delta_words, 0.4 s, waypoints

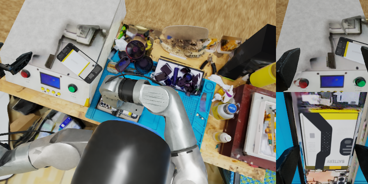R -63 676 85, 5 100 -1, -36 1 -93, 72. L -330 435 198, 28 53 80, 94 0 -33, 82. Camera 702, 0 98 19, 100 0 0

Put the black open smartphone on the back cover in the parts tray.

R left 1 near 2 tipnear 1 open 10 L right 0 tipaway 0
